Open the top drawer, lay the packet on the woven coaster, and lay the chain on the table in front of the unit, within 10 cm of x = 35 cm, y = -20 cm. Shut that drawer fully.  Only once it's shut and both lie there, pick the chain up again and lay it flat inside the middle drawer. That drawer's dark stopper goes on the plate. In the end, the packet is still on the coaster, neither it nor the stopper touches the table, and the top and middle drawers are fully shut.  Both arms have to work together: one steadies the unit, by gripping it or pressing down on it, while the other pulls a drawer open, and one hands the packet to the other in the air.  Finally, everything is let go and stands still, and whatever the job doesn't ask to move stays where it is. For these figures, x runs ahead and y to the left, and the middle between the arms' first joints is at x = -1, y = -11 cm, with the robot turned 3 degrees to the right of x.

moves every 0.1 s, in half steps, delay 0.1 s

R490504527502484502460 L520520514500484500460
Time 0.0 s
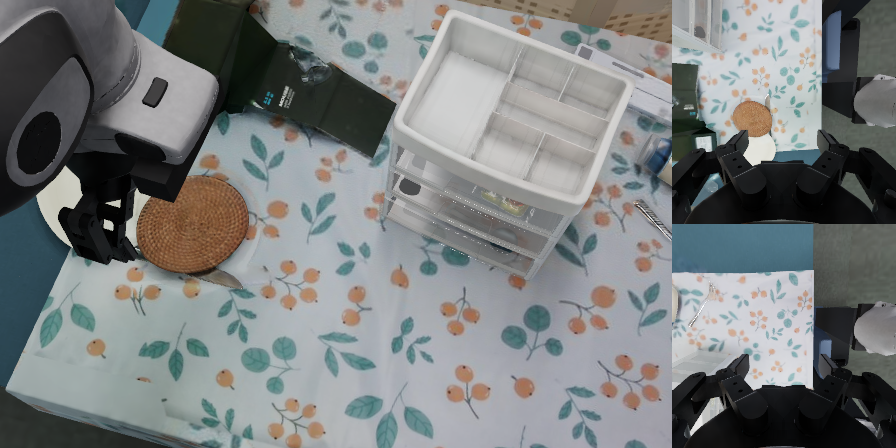C565 R578642280500600499471499404085e542555169 L459641320501600499468499405085e422556208

R482506554505468503460 L537538526500470500460
R482508554505470503460 L536538524498472500461
R478512567503464505460 L548554528496466501471
R477516577504458507460 L553560533496458501480
R482514564504466507460 L542548529498464500490
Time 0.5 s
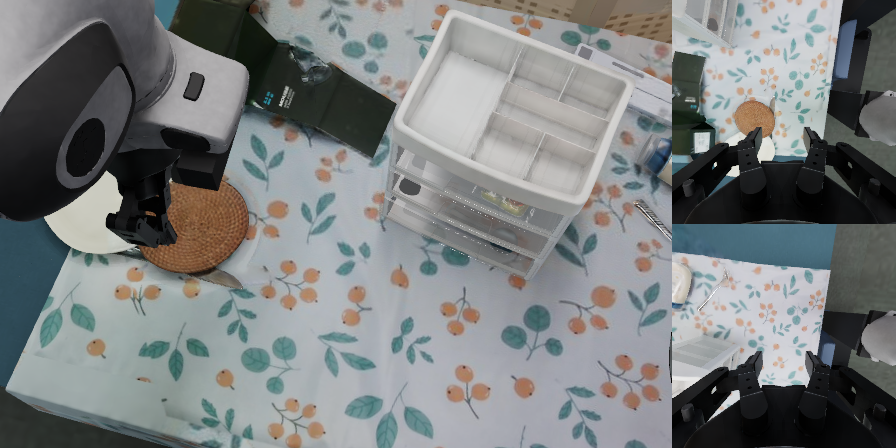C565 R575642287501600503486503401049e544554172 L464646323500600500482501402047e425553213

R480516572504462507460 L545552533496462501500
R477516579504458507465 L548554540496456499500
R482512566504466507475 L539542534498464498500
R478514573504462507484 L545548537496462499500
R475516580504456507493 L551554542496456499500
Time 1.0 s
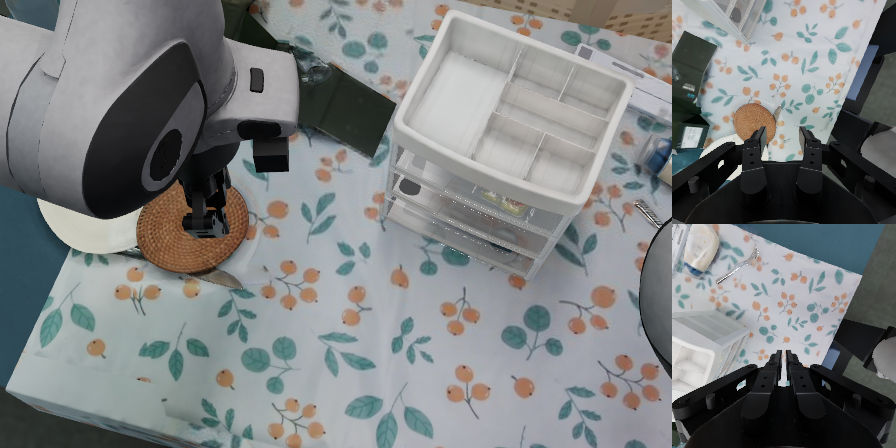C565 R572644299498600506509506401004e549551181 L472655329500600501505501400042e430550223

R480514564503466505500 L543542533496464499500
R480516572503462505500 L547550536496462499500
R478516581504456507500 L553556541496456499500
R482514566504466507499 L543544533498464498500
R480516574503462505499 L551550533498462498500
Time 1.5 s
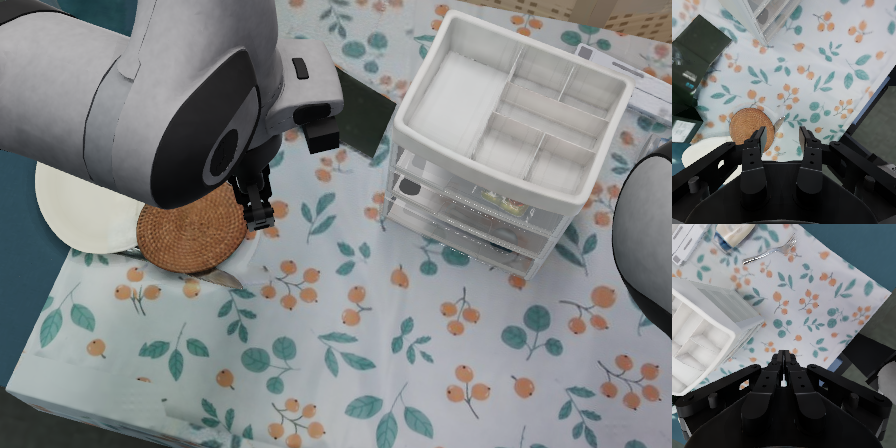C565 R567645310494599509532510406001e552548191 L480662334500600501528501404042e436548235

R478518583505456505499 L559554534499456496500
R473518595506450507499 L571558531504452491500
R470520601506446507499 L580560525508450488500
R469522606506446507499 L585556511512452483500
R470524610508444506499 L586552501516454480500
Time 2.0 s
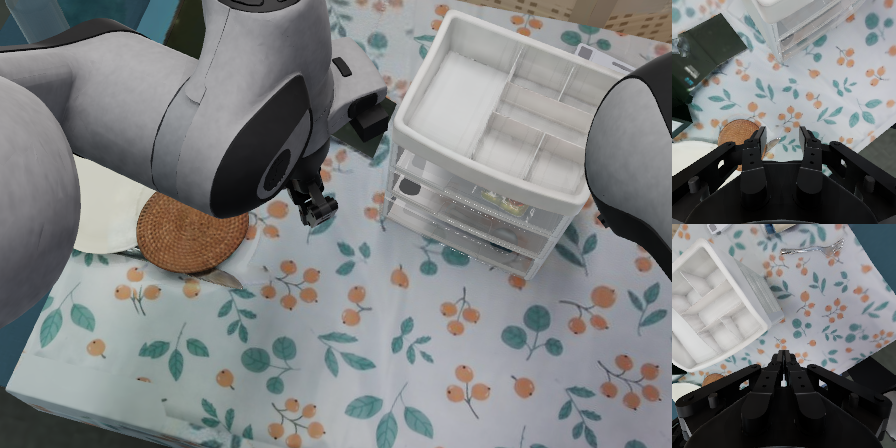C565 R562646323489599510557515419001e554548204 L492671339503600505552503415042e441548246

R472524609508444506499 L585544487519456477500
R472524609508444506499 L584540472523460474500
R476526610507446505499 L580534463525464474500
R477528612507446505499 L576530458527466473500
R485526586503462503499 L552524466518476481500
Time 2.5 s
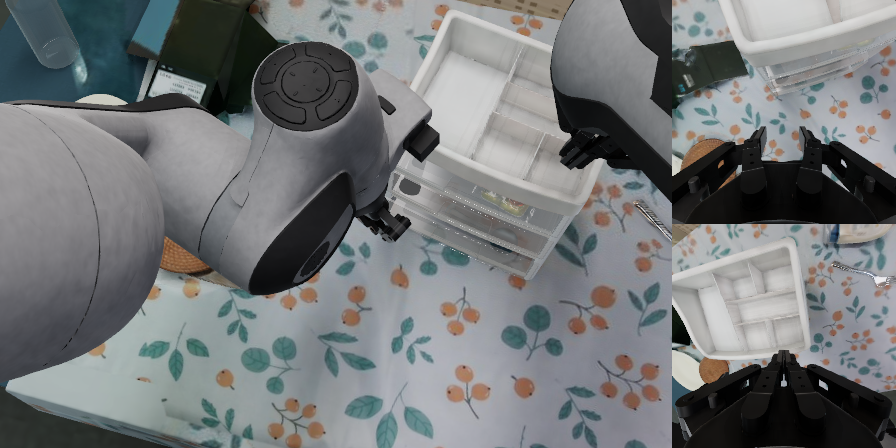C565 R557648341483598511580521444001e554550220 L510677338516596523572505431042e444549251

R499534574501476504499 L551524470520474479500
R509542568499484504499 L554524475521472477500
R511540547499490504499 L556524477523470476500e499514576
R510530533498494502499 L562524475522470472500e500516580
R506526519 L582528471529466465500e509518582
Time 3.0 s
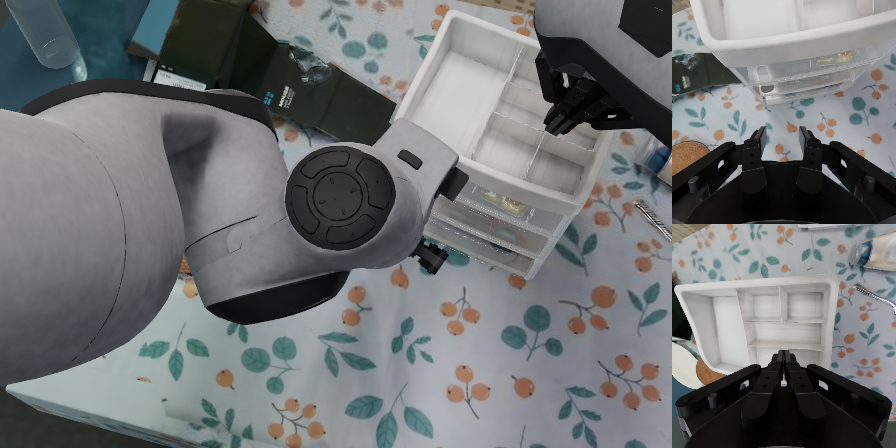C565 R556653352481598511587522455001e554553233 L518679334519591536580507440042e446550254

R503520512 L594530491531468464500e512526598
R502520510 L595530513531470464500e514530607
R502518508 L587528529532474468500e514532606
R499522506 L586522552530478469500e511534610
R498524502 L582516563524484470500e506536607
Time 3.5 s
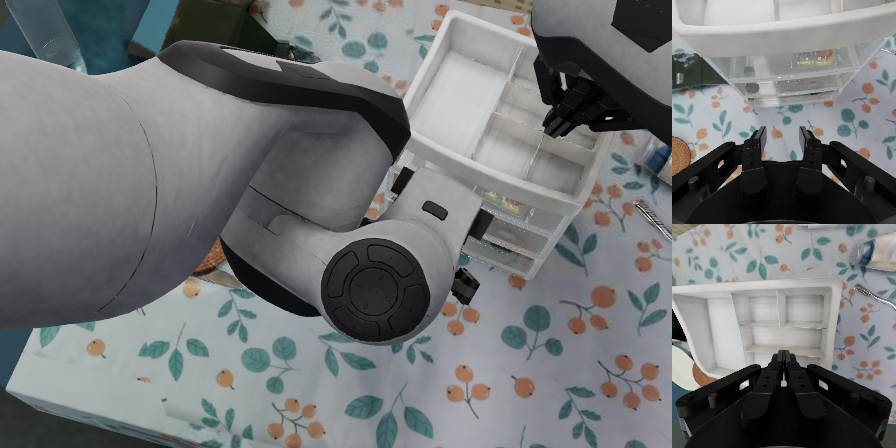C565 R557656353481598510587521455001e554554235 L526682329522586547585506448042e447551261

R496526501 L574512563517488474500e501536600
R495524497 L557512552508492482500
R495524497 L538514539504494489500
R495520497 L522512526501496494500
R493522495 L514510515
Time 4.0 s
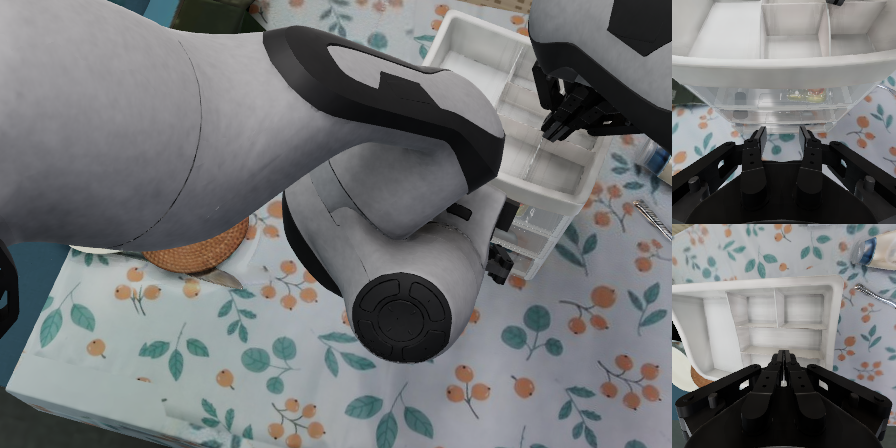C565 R557657353481598510587521455001e554555235 L535683337528578556589502454042e448555273

R492528492 L509508510
R489532488 L506506507
R489536486 L503504505
R489536486 L503504505e486508522
R489536486 L503504503e486508520
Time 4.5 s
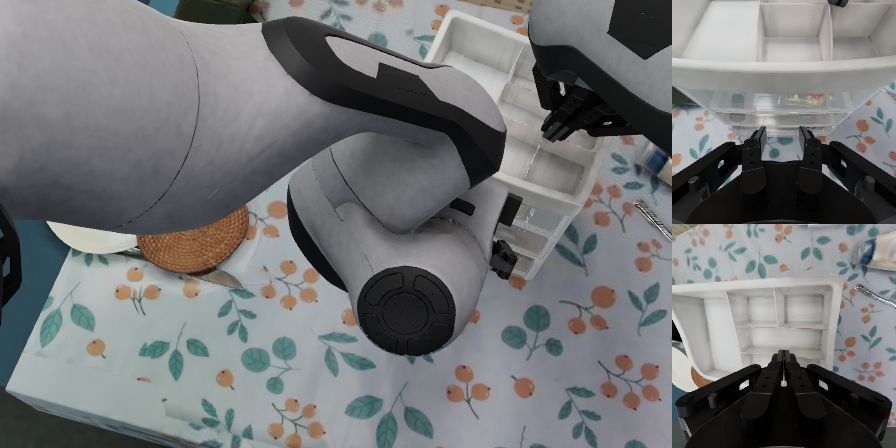C565 R557657353481598511587522455001e554555235 L537684339528578556589501454042e447557276

R489536486 L500504502
R489536486 L500504502
R489536486
R489536486
R489536486
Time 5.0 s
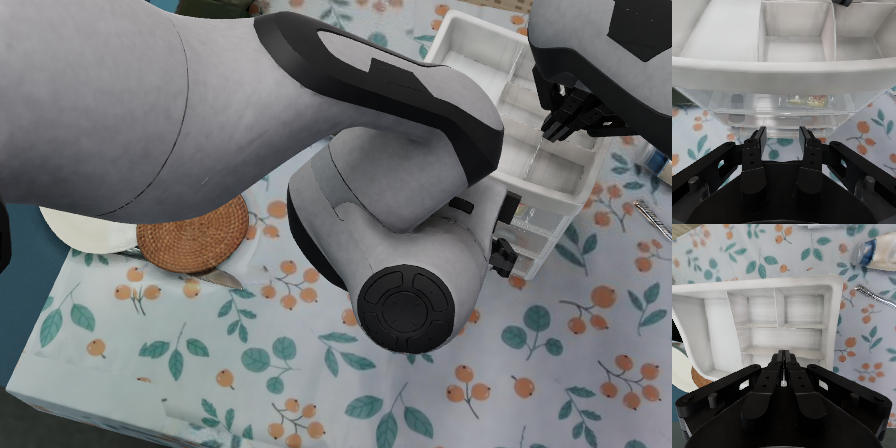C565 R557657353481598511587522455001e554554235 L537684339529577556589500455042e445557278

R489536486
R489536486
R489536486
R489536486 L496500501
R489536486
R489536486
R489536486
R489536486
R488538484 L499500506
R488540482 L499502515500504500500
R485542481 L501504520
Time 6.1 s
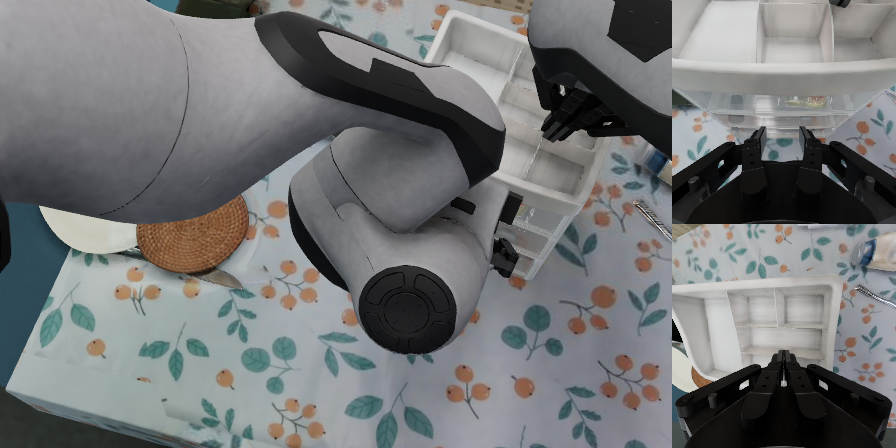C565 R557657353481598511587522455001e554554235 L537684339529577557589500454042e445558279

R485542481497496503499 L502504518
R485544481497496503499 L506506517e478518538
R485546479497496503499 L512508516e473522543
R484548477497496503499 L514508517
R484550477497496503499 L516508515
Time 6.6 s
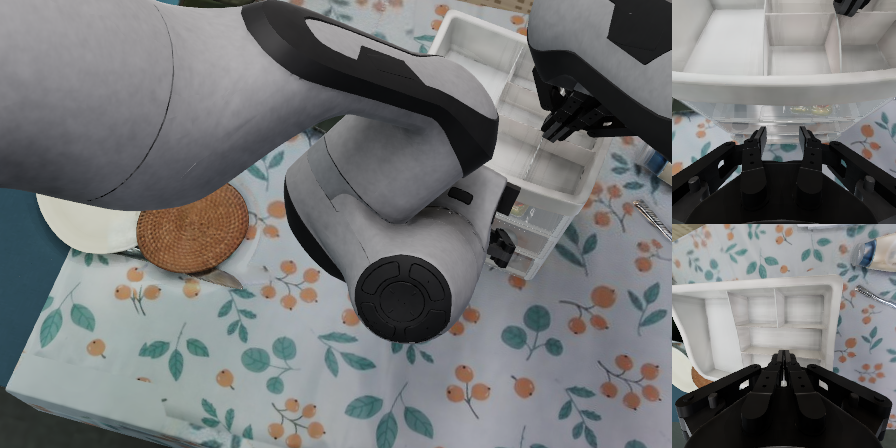C565 R557657353481597512587522456001e554554234 L537684343529576558589501453042e443558281

R484550477495496503499 L515508511
R484550477495496503499 L513506505e486518530
R484550477495496503499 L511504504e487514525
R484550477495496503499 L509504502
R484550477495496503499 L506506501
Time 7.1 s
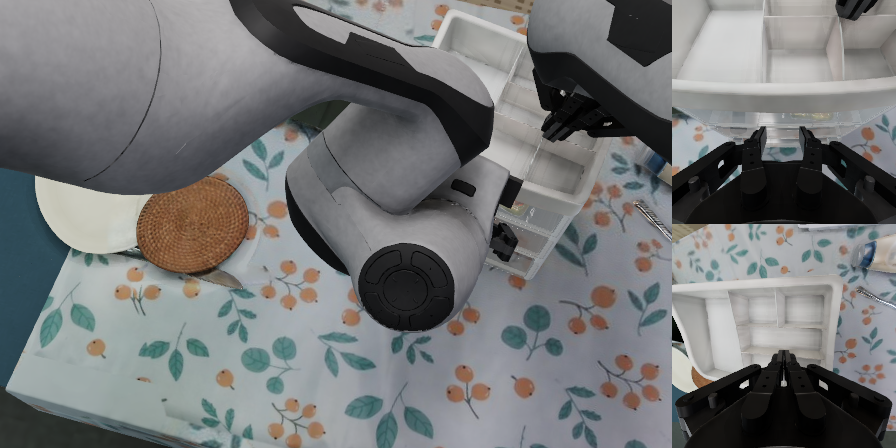C565 R557657353481597513587522456001e554554234 L538684344529577557588501453042e441560284

R484550477495496503499 L506506501
R484550477495496503499 L506506501
R484550477495498503499 L504504499
R484550477495498503499
R484550477495498503499
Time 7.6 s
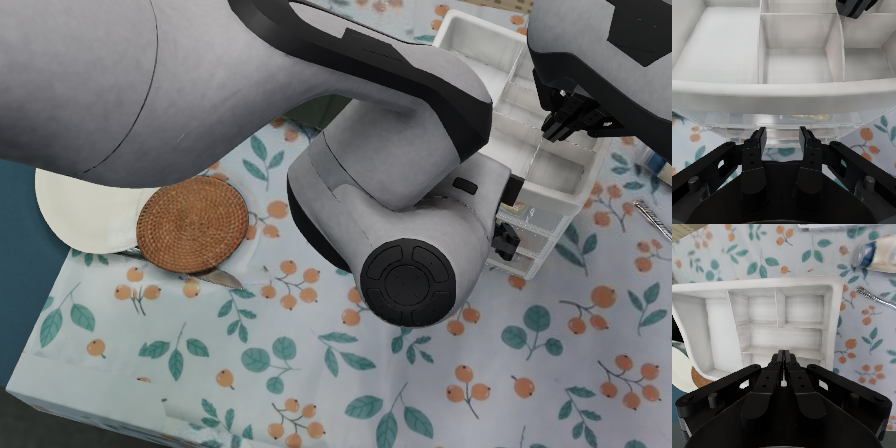C565 R557657353481597513587523456001e554554234 L539685344530577556588500453042e440561286

R484550477495496503499
R484550477495496503499
R484550477495496503499
R484550477495498503499 L500498502
R484550477495498503499 L501498504
R484550477495498503499 L501498504
R484550477493498504499 Le493504506
R484550477493496504499 Le493504506
R484550477493496504499
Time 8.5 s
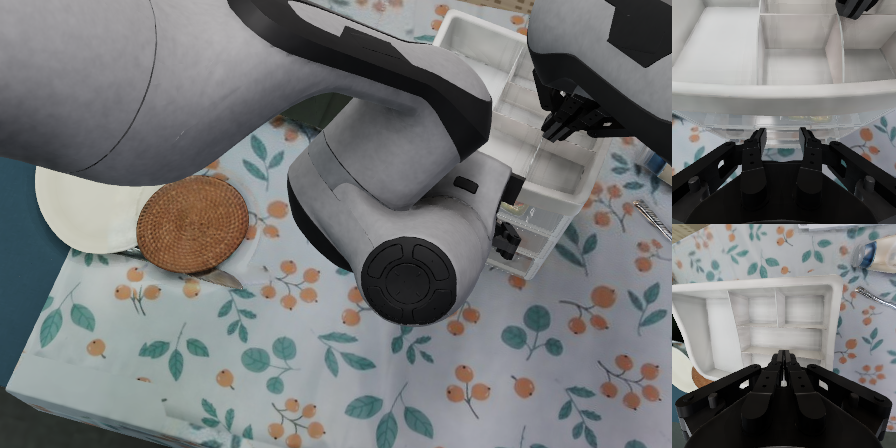C565 R557657353481597513587523456001e554554234 L539685344530577556588500453042e440562287

R484550477493496504499
R484550477493496504499
R484550477493496504499
R484550477493496504499
R484550477493496504499 L500498500500500500513
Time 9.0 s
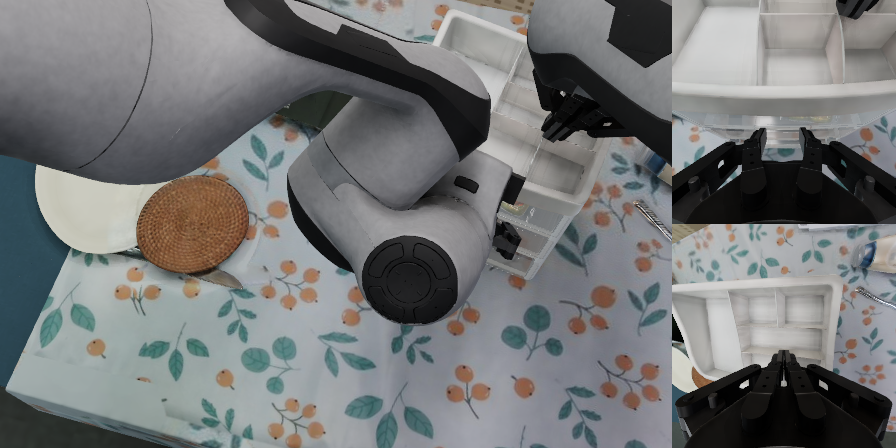C565 R557657353481597513587523456001e554554234 L539685344530577556588500453042e439562288

R484550477493496504499 L500498500500500500513
R484550477493496504499 L500498502500500500510
R484550477493496504499
R484550477493496504499 L500492502
R484550477493496504499 L500492502
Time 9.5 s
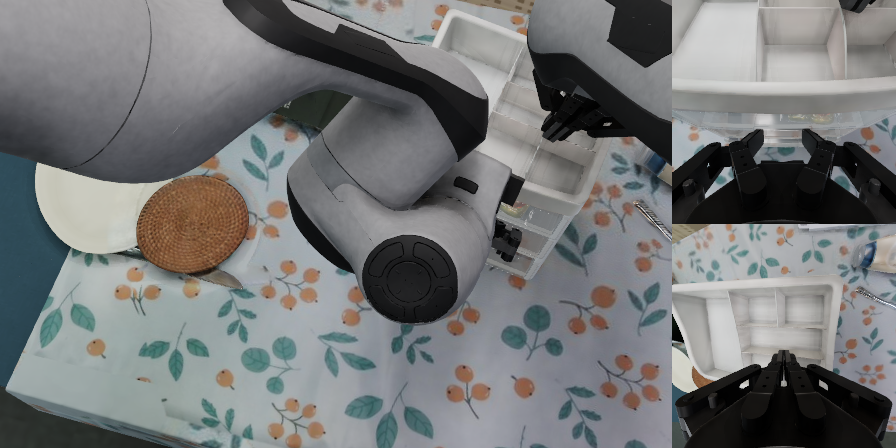C565 R557657353481597513587523456001e554554234 L539685344530578555588500453052e439563288

R484550477493496504499 L500494500
R484550477493496504499 L500494500
R484550477493496504499 L500494500
R484550477493496504499 L500494500
R484550477493496504499 L500494500
R484550477493496504499 L500494500
R484550477493496504499 L500494500
R484550477493496504499 L500496500
R484550477493496504499 L500496500
R484550477493496504499 L500496498
R484550477493496504499 L500496500
R484550477493496504499 L500496500
R484550477493496504499
R484550477493496504499
R484550477493496504499
R484550477493496504499 L499500494
R484550477493496504499 L495504487
R484550477493496504499 L492506481
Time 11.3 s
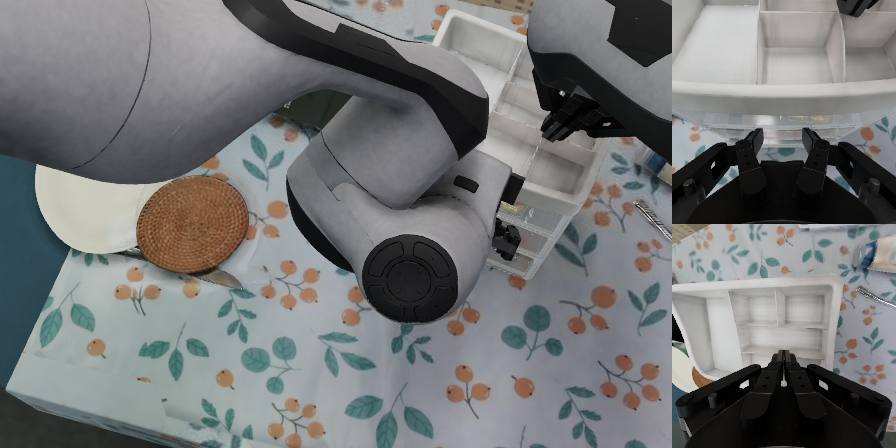C565 R557657353481597513587523456001e554554234 L538685344530578556588500453051e439562288

R484550477493496504499 L489510478e479504509
R484550477493496504499 L478510458e471498500
R484550477493496504499 L469510437
R484550477493496504499 L462510425
R484550477493496504499 L458508415e468480468
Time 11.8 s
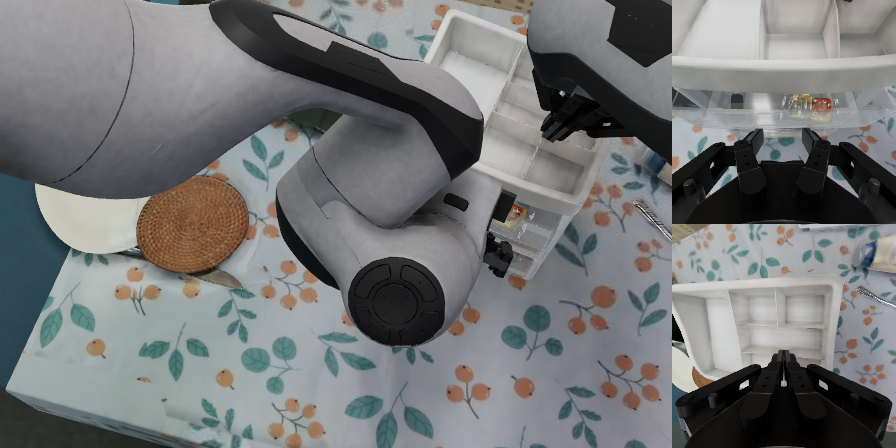C565 R557657353481597513587523456001e554554234 L535685339530578555588500453052e437560285

R484550477493496504499 L458508415e453490482
R484550477493496504499 L462508425
R484550477493496504499 L467508438
R484550477493496504499 L478506458e436522533
R484550477493496504499 L484506465e430530545
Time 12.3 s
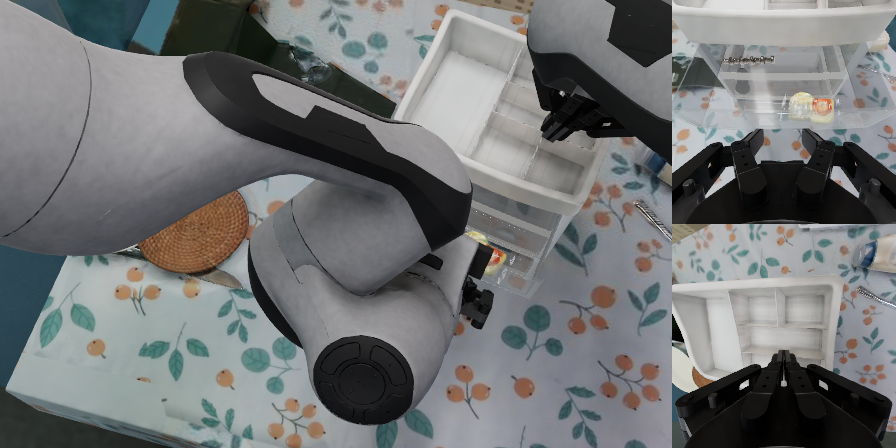C565 R557657353481597513587523456001e554554234 L529685326529578556589501454052e432557279

R484550477493496504499 L485504471
R484550477493496504499 L487504472
R484550477493496504499 L488504474e413550567
R484550477493496504499 L488504476e408558574
R484550477493496504499 L488504476
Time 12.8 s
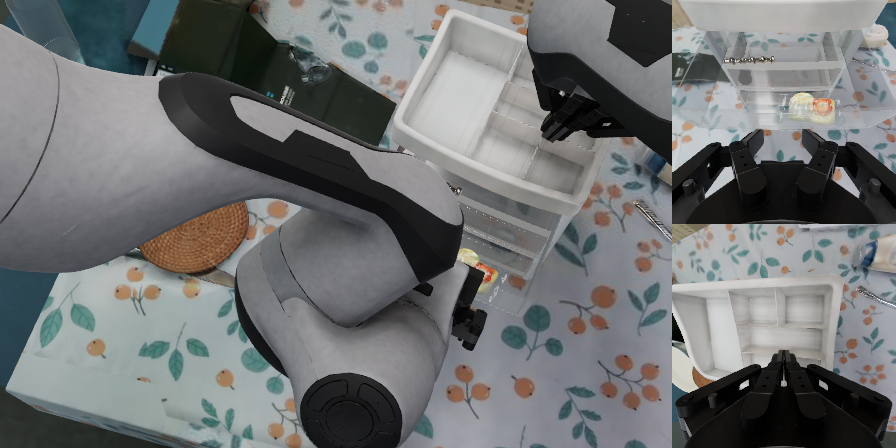C565 R557657353481597513587523456001e554554234 L526686321528577557589502454052e427558280

R484550477493496504499 L488504476
R484550477493496504499 L491502478e404572575
R484550477493496504499 L492500483e415566569
R484550477493496504499 L495498489
R486550476492496502499 L498498492
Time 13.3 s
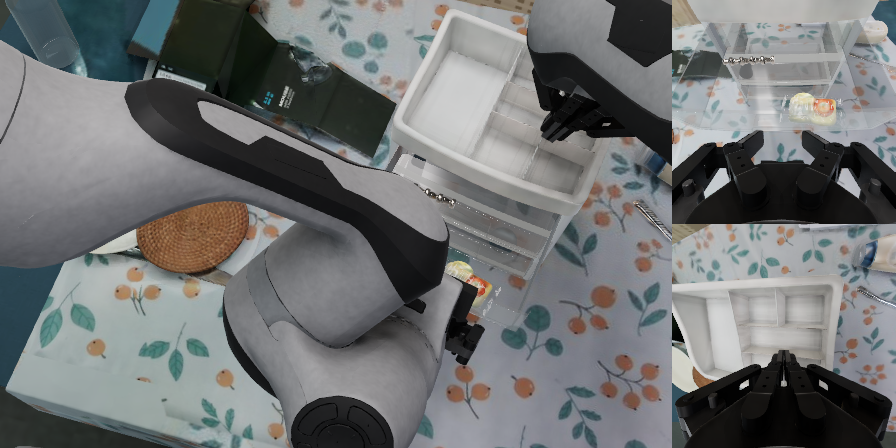C565 R556657353481597513587523456001e554554234 L525686318528577557589502454054e420562286

R486550476492496502499 L501496494
R486550476492496502499 L501496496
R486550476492496502499 L501496496
R486550476492496502499 L503498495
R488550476492496502499 L505498495
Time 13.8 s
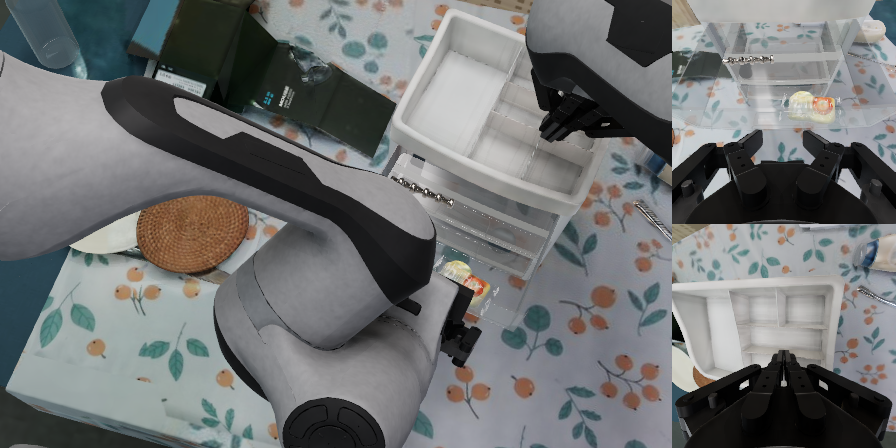C565 R556657353481597513587523456002e554554234 L524686318529577557588502453055e415566289

R488550476492496502499 L505498497
R488550476494496501499 L505498497
R488550476494496501499 L505498497
R488550476492496502499 L505498497
R488550476494496501499 L505500497
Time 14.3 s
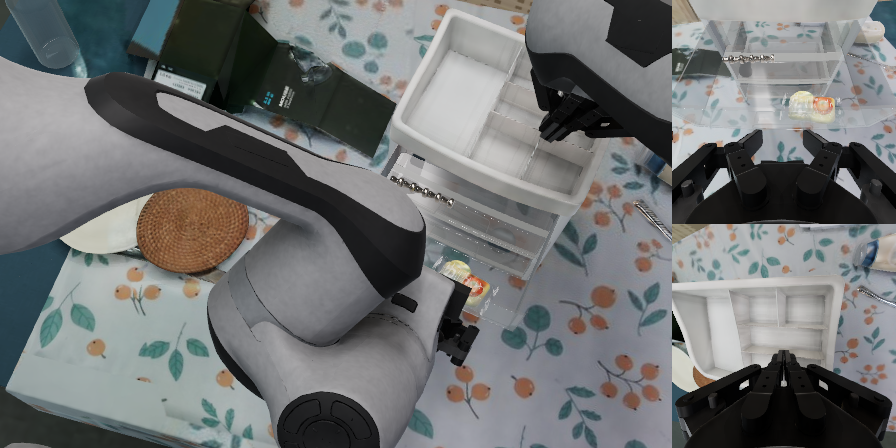C565 R556657353481597513587523456002e554554234 L524686318529577556588500453055e412568291

R488550476494496501499 L505500497
R488550476494496501499 L505500497
R488550476494496501499 L505500497500500500487
R488550476494496501499 L505500497500500500487
R488550476494496501499 L505500497500500500491
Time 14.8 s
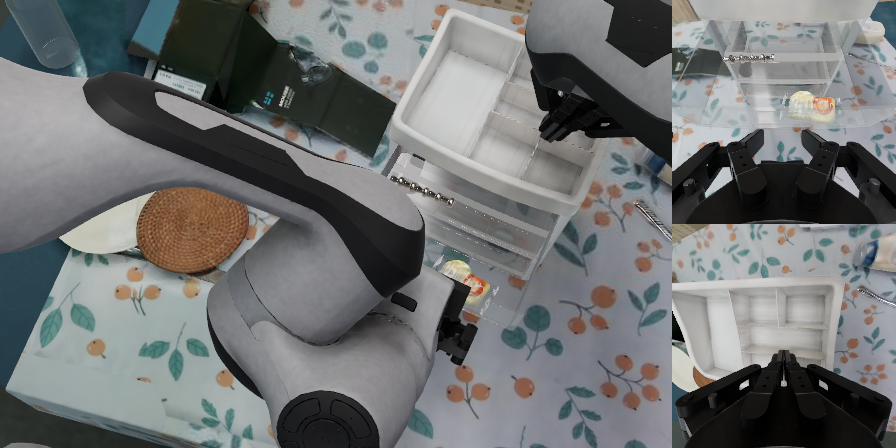C565 R556657353481597513587523456002e554554234 L524686318529577556588500453047e412568291

R488550476494496501499 L505500497
R488550476492496502499 L505500497
R488550476492496502499 L500500500
R488550476494496501499 L500500500
R488550476494496501499
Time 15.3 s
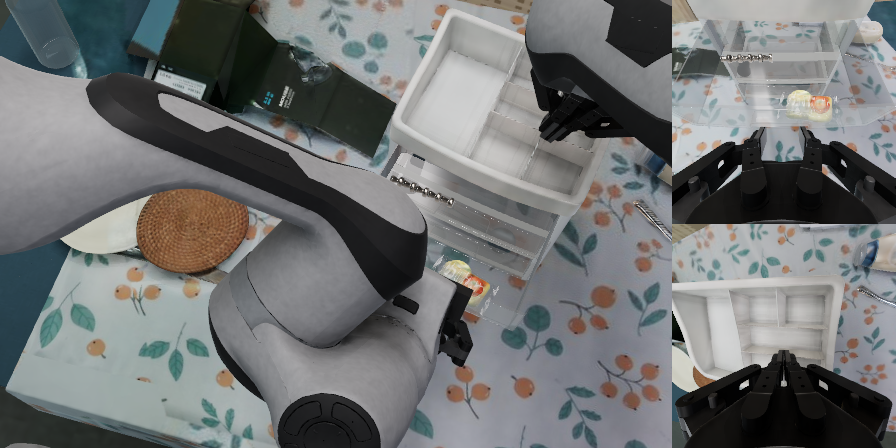C565 R556657353481597513587523456002e554554234 L524686317530577556588500453042e412568292

R488550476494496501499
R488550476494496501499 L493500489495500503500
R488550476494496501499 L487500478489500507500
R488550476492496502499 L484496473491500506500e466516504
R488550476492496502499 L484490475493502506500e456522506
R488550476492496502499 L476462485497502503484
R488550476494496501499 L470436495497502503484
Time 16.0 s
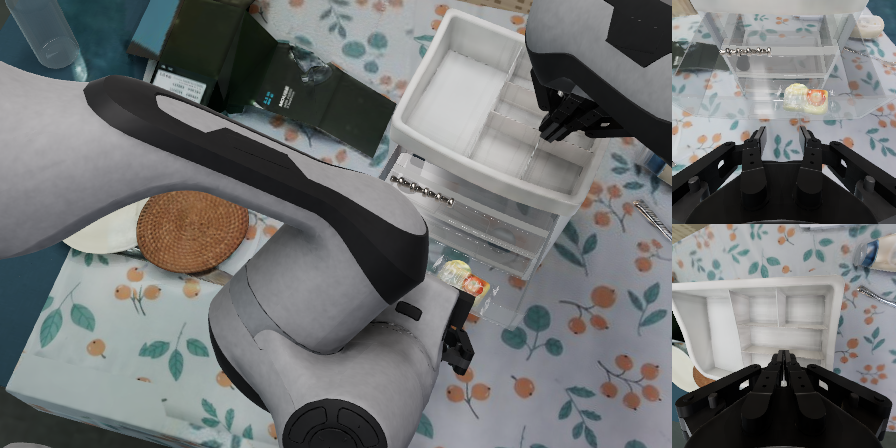C565 R556657353481597513587523456002e554554234 L524686314528579554589500454040e411568291

R488550476494496501499 L466412504497502503488
R488550476494496501499 L469430507
R488550476492496502499 L468428512
R488550476492496502499 L468426512
R488550476494496501499 L468412513500502502500
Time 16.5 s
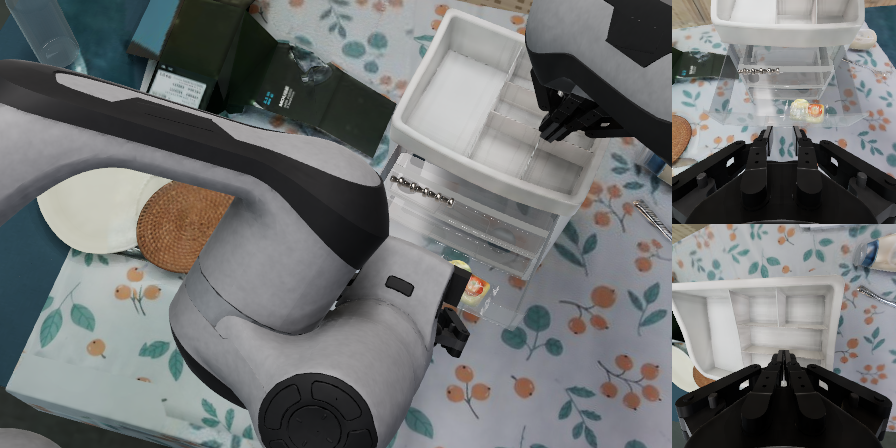C565 R556657353481597513587523456002e554554234 L521673315528580553589500454026e399570285

R488550476494496501499 L474432510
R488550476492496502499 L487462534504504499500
R488550476494496501499 L501490557508504498500
R488550476492496502499 L511502573510504498500
R488550476492496502499 L516502568510504498500
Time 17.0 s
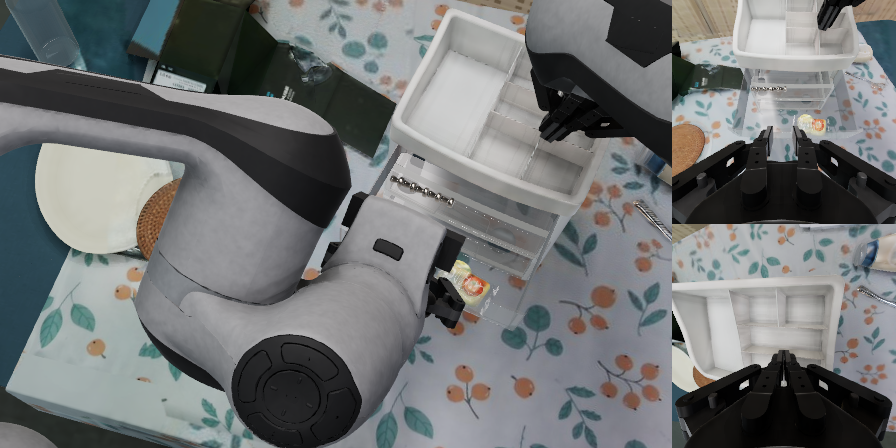C565 R556657353481597513587523456002e554554234 L519664320529578555589500454026e391573282

R488550476492496502499 L523504564509504496500
R488550476492496502499 L528504557509504496500
R488550476494496501499 L527506553509504496500
R488550476492496502499 L525506548507504496500
R488550476492496502499 L522504542507502496500
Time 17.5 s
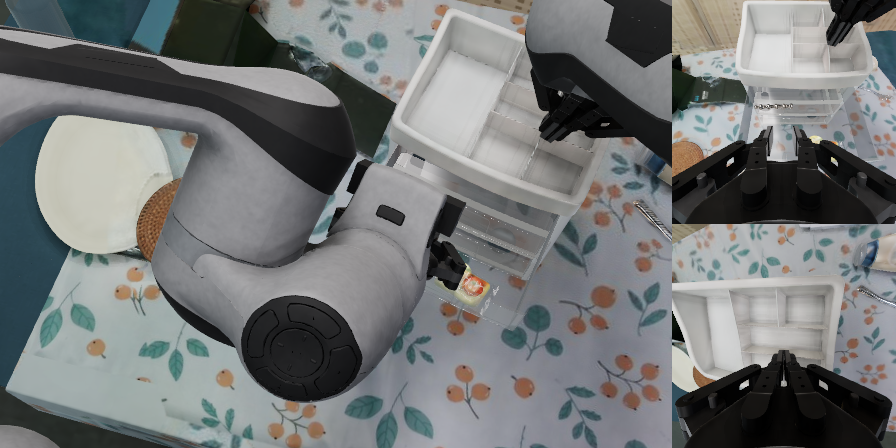C565 R556657353481597513587523456002e554554234 L521665330531575559589500453026e393574286

R488550476494496501499 L519502537505502497500
R488550476492496502499 L516500533505502497500
R488550476494496501499 L513500532505502497500
R488550476494496501499 L513502530505502497500
R488550476492496502499 L513502530
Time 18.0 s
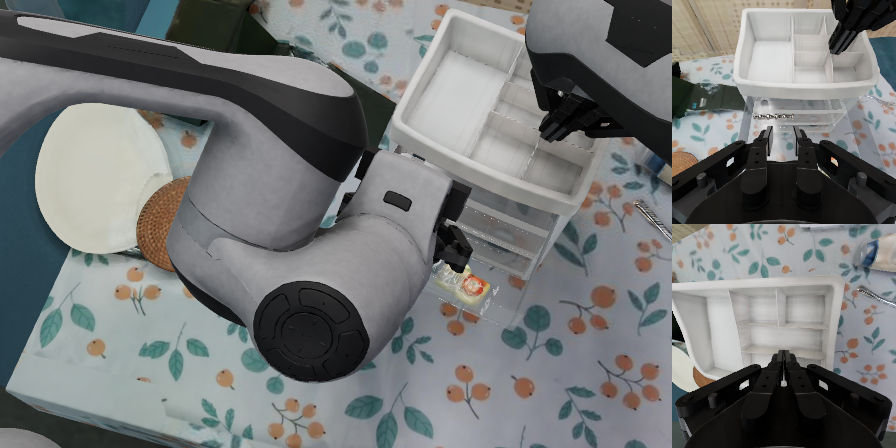C565 R556657353481597513587523456002e554554234 L523666334532573561589500453026e396574288

R488550476492496502499 L512502524
R488550476494496501499 L510500518
R488550476492496502499 L507498515
R488550476494496501499 L507498511
R488550476492496502499 L507498511
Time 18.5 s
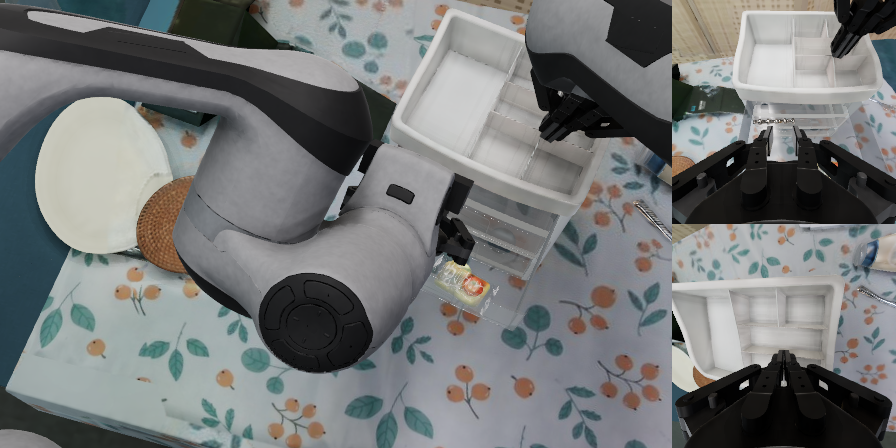C565 R556657353481597513587523456002e554554234 L524666336532572561588500453026e397574289

R488550476492496502499 L504500509
R488550476494496501499 L502500508
R488550476494496501499 L501500504
R488550476494496501499
R488550476494496501499
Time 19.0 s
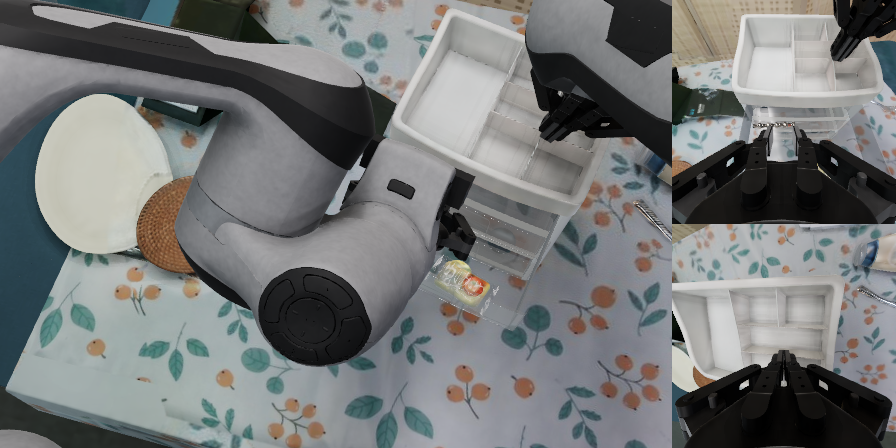C565 R556657353481597513587523456002e554554234 L524666338533572562588500453026e398573289

R488550476492496502499
R488550476492496502499
R488550476494496501499
R488550476494496501499 L511516522
R488550476494496501499 L524532544
R488550476492496502499 L525534546
R488550476492496502499 L533538554
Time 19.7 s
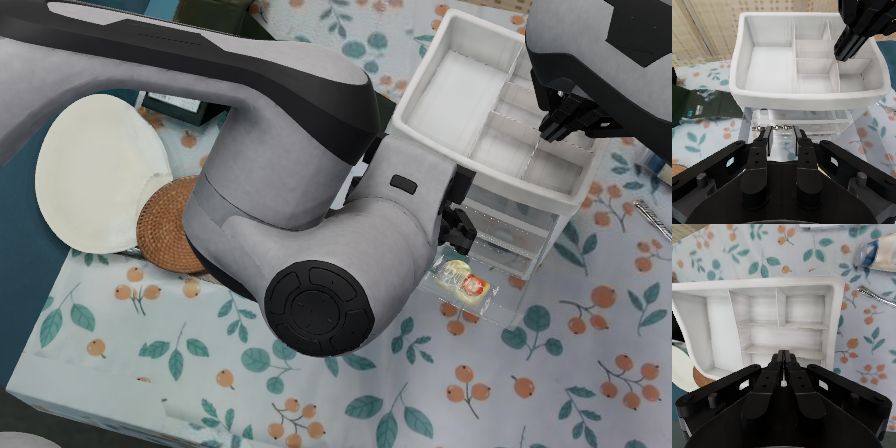C565 R556657353481597513587523456002e554554234 L526669341533571562588500453026e401573291

R488550476492496502499 L538540559
R488550476492496502499 L532534548
R488550476494496501499 L524530531
R488550476492496502499 L516524515e502536534
R488550476494496501499 L512526506e493540530
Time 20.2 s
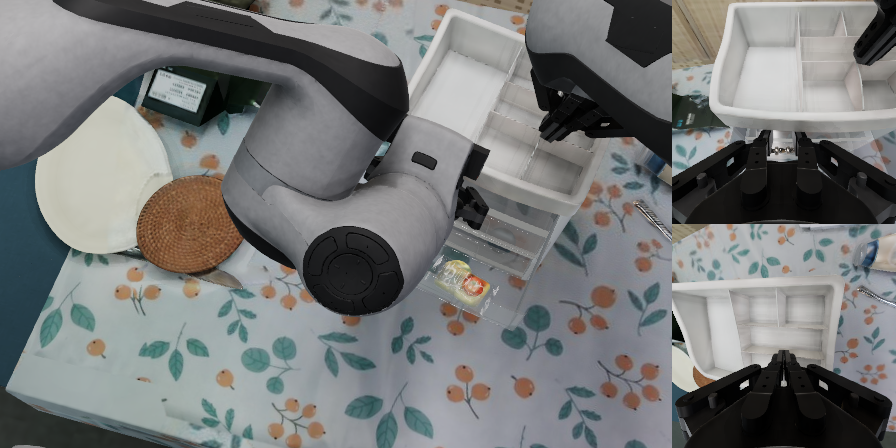C565 R556657353481597513587523456002e554554234 L530675350532571563588502453026e408576298

R488550476494496501499 L508528500
R488550476494496501499 L506526499
R488550476492496502499 L505518497
R488550476492496502499 L498512484492500502500
R488550476494496501499 L491510471490500502500
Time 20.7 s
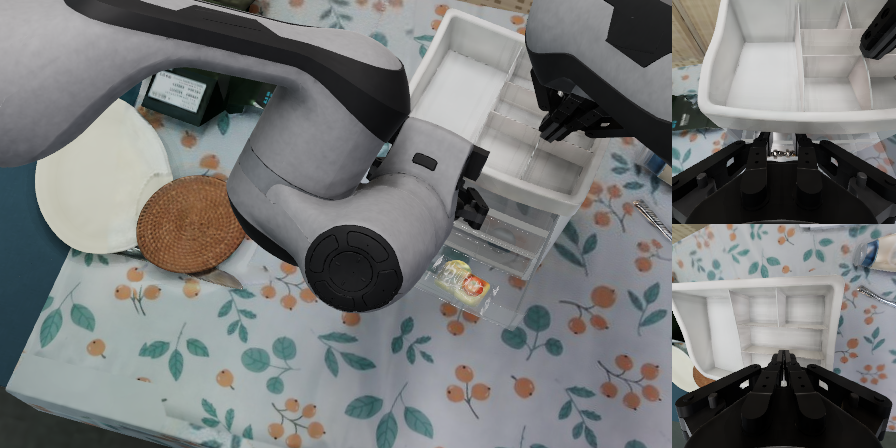C565 R556657353481597513587523456002e554554234 L531678351533571562588501452026e409578300

R488550476492496502499 L485510460487500505500
R488550476492496502499 L478508448483500508500
R488550476492496502499 L472506443482500510500
R488550476492496502499 L466504442482502510500
R488550476494496501499 L460506443482502512500
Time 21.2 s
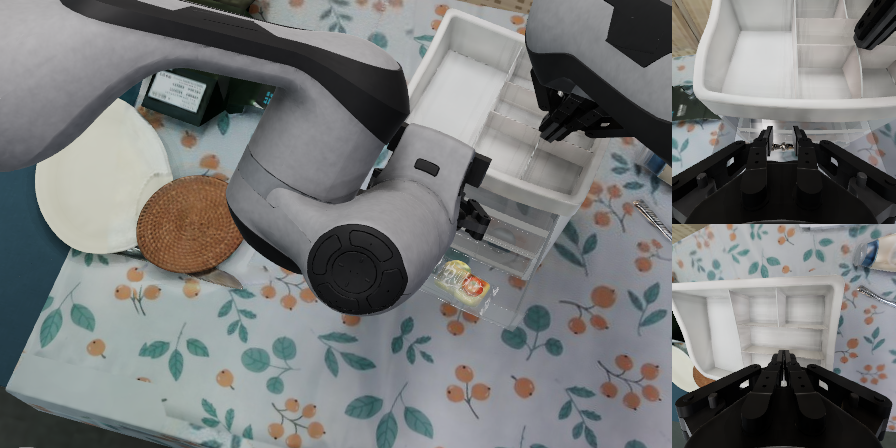C565 R556657353481597513587523456002e554554234 L531678347532575558588499453026e408578300

R488550476492496502499 L458508442482502512500
R488550476494496501499 L457508440480502513500
R488550476492496502499 L457510438480502513500
R488550476492496502499 L464510451486502511500
R488550476492496502499 L469510464490502510500
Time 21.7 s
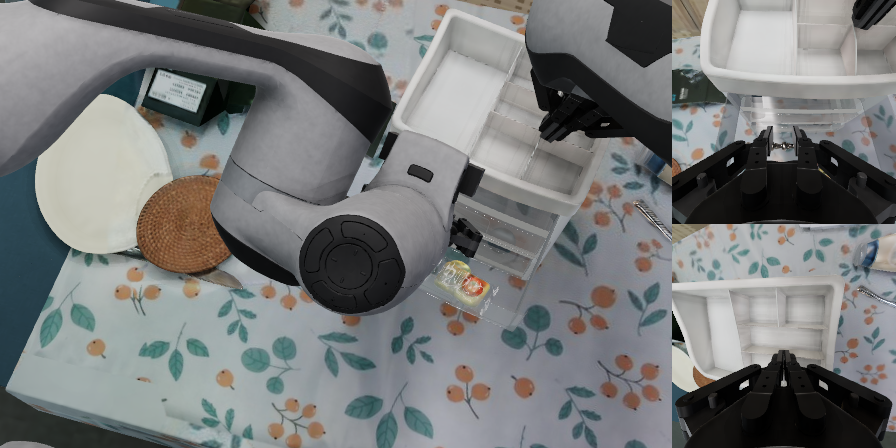C565 R556657353481597513587523456002e554554234 L527678340529581551588498453026e404577297

R488550476492496502499 L478484476497502507500
R488550476492496502499 L482460486503502503500
R488550476492496502499 L482430484505502493500
R488550476492496502499 L477416481505502487500
R488550476492496502499 L474410477501500479500
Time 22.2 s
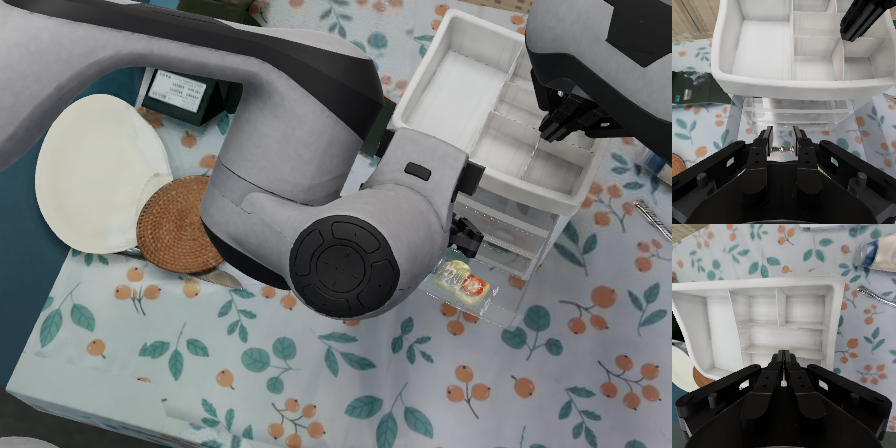C565 R556657353481597513587523456002e554554234 L527671338531579553588497453026e401575293

R488550476492496502499 L474436477498500484500
R492524483492496502499 L472444467498512484500
R495500489492496502499 L470444458500526484500
R497476495492496502499 L468448450503540487536
R500450502494498501499 L462452451508548490536
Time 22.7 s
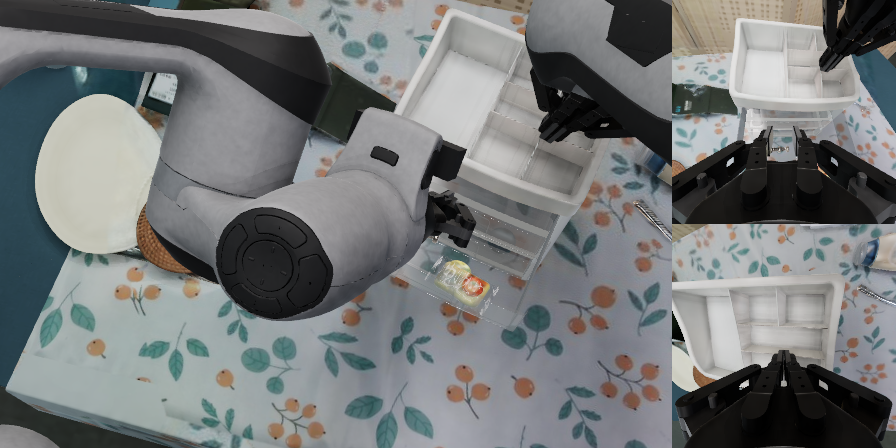C565 R556657352480597512587523456002e554554234 L525659335543574552584489447028e390575285

R487454480491502498540 L463458455508548492532
R474468451486506493540 L468462458509546494523
R463486427482510492540 L473468461509540496514
R451498413479510488540 L476472460507540496505
R447504403479512488539 L478474460507540496500
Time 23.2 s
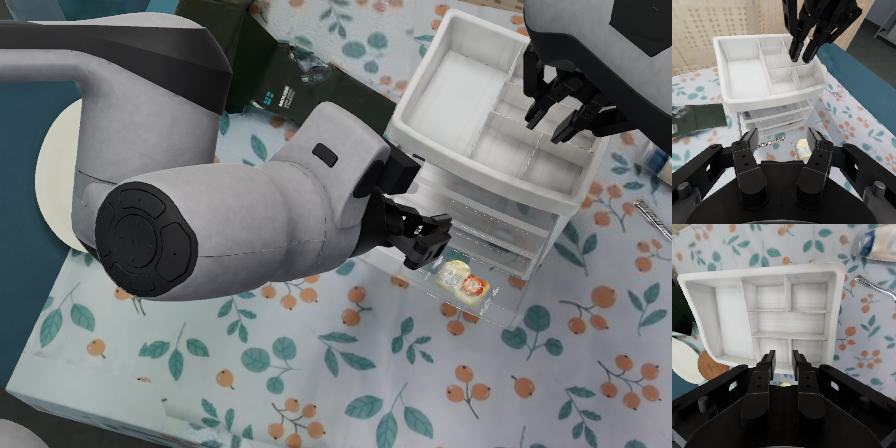C565 R552651348481598507586520453027e553553230 L520653329558570542566489426062e378581277

R451504403479512488530 L477476462505538497500e457524455
R452504400479512488521 L475474465507536496500e458524452
R456502397480514486513 L475474465507538496500
R459502403480512486500 L475476465507536496500
R457514403480512486500 L475476461509538496500
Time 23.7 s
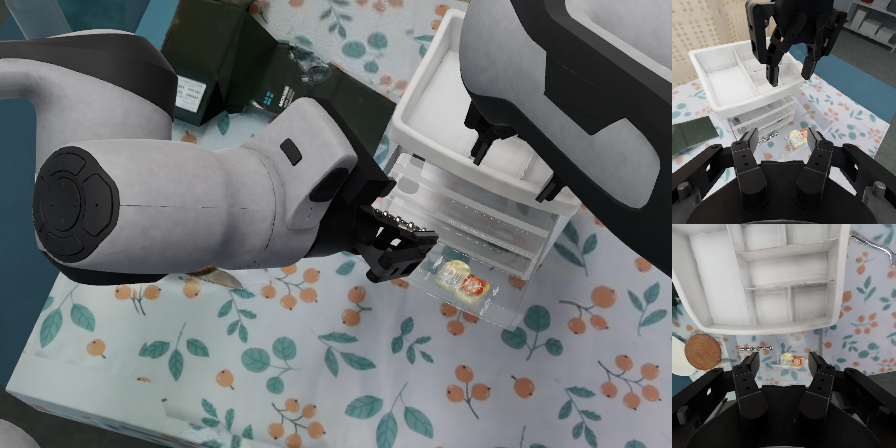C565 R541651334486599495584509446061e551550223 L517649325567568530548492413062e373583271

R460528407483512488500 L476472458509542494500
R466534415485512487500 L478472458508540492500
R482550439490508490500 L480474457506538492500
R494556458492504492500 L482476457507534494500
R505558476496504493500 L484476457505530495500
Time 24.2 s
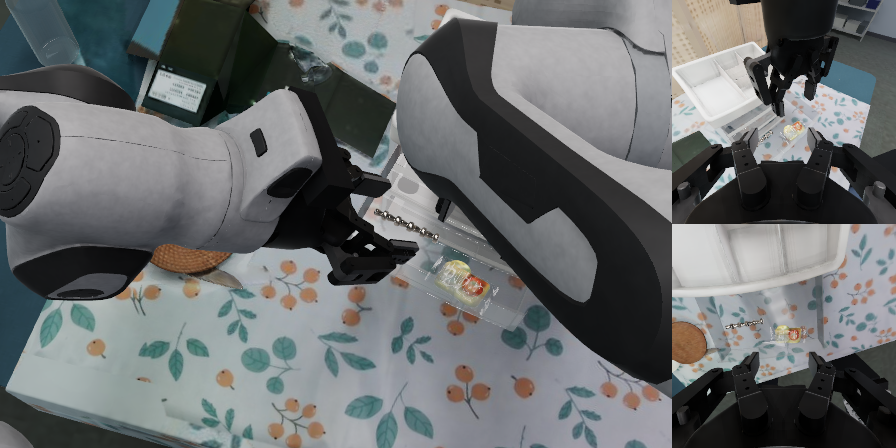C565 R533656321490599486581500441061e550549218 L514647321573565519529495404062e365592267

R508556488499502494500 L484478458505528495500
R507552494 L485482462503524495500
R505546497 L486484466503522497500
R504534499 L486484466503522497500
R504524499 L486484464505524497500
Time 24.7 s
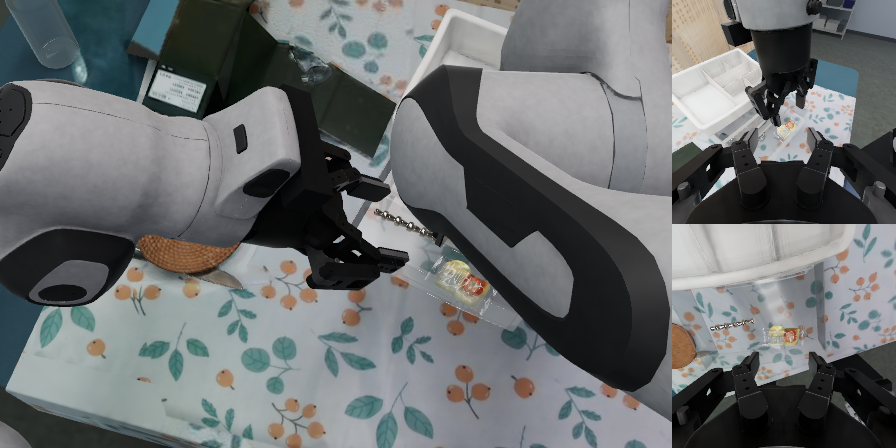C565 R533663318491598485580498440061e550550220 L513644318576564512518497402062e360604266

R502516500 L483482463505528497500
R502512500 L481480461505528497500
R502512500 L481478461505530497500
R502512500 L484478467505524495500
R502512500 L487480472505518497500e486534475
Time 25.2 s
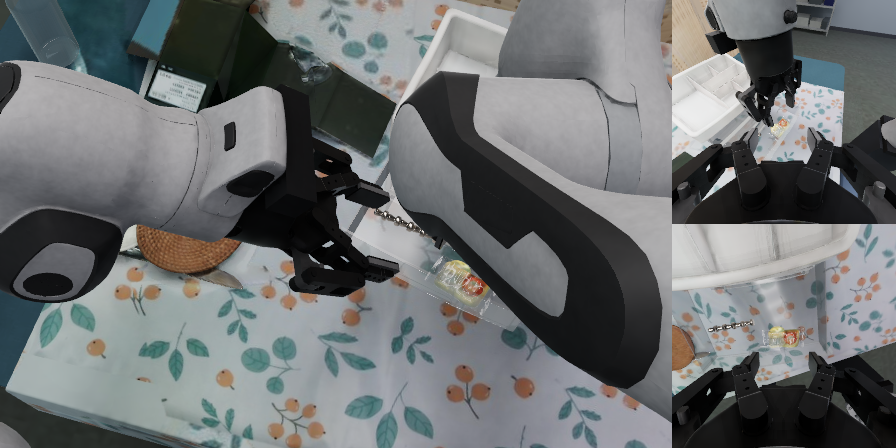C565 R534664319492599485580498440061e550550221 L512643316577564504506498400062e357611265

R502510500 L488484476503512497500e488520476
R502506500 L489490478504510499500
L489490480504508501500
L489492478504508501500
L489494480504508501500
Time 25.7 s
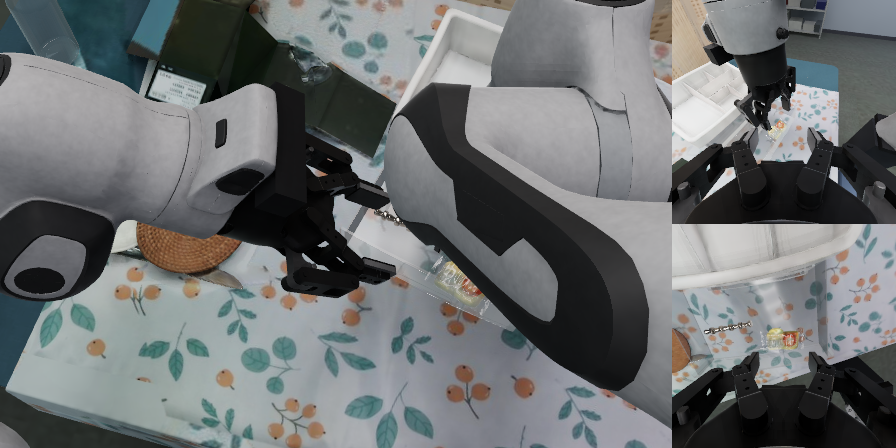C565 R534666318493599485580497440061e550550221 L511642314578562501502499400062e356614264

L493496485
L496496491
L499496496
hold
hold
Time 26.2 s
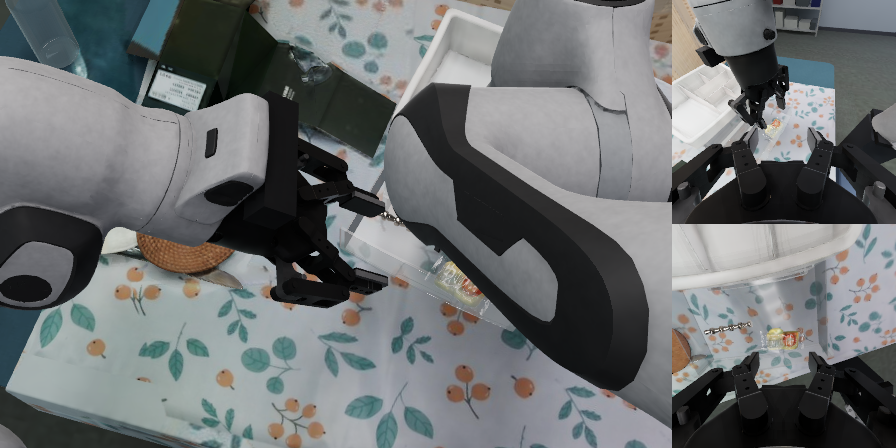C565 R534666318493599485580497440061e550550221 L510641312578562500499501400062e355615262

hold
hold
L503502503
L503502503
L503502503
L503502503
L503502503
L503502503
L503502503
L503502503
L503502503
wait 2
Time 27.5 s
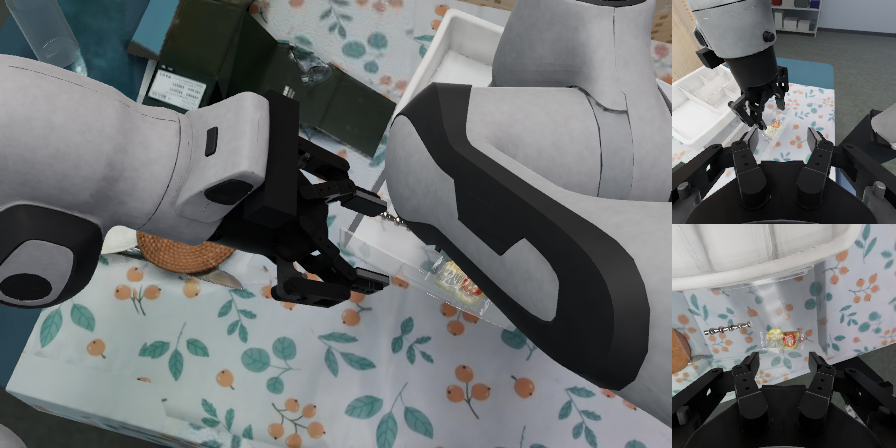C565 R534666318493599485580497440061e550550221 L510641312578562500499501400062e355616262

hold
hold
hold
hold
hold
